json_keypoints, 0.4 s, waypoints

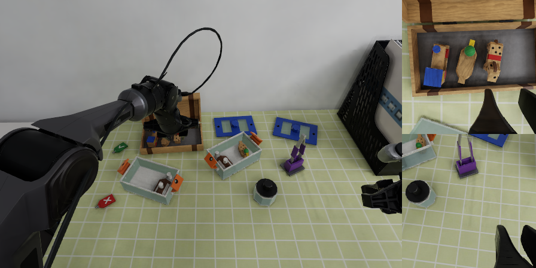R 225 -279 164, 57 5 -82, 9 -100 0, 21. L 457 131 75, 31 -4 -95, 1 -100 4, 31. Camera 13 42 567, 67 2 -74, 0 -100 -3
{"right": {"points": [156.1, -285.1, 261.8, 222.9, -258.2, 163.6, 226.7, -299.2, 163.6]}, "left": {"points": [420.6, 135.8, 189.4, 457.6, 106.0, 76.3, 457.3, 156.8, 74.2]}}

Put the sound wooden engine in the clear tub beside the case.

{"right": {"points": [156.2, -285.0, 261.8, 222.9, -258.2, 163.6, 226.6, -299.2, 163.6]}, "left": {"points": [438.6, 221.6, 190.6, 468.7, 192.0, 75.4, 474.9, 242.2, 75.3]}}
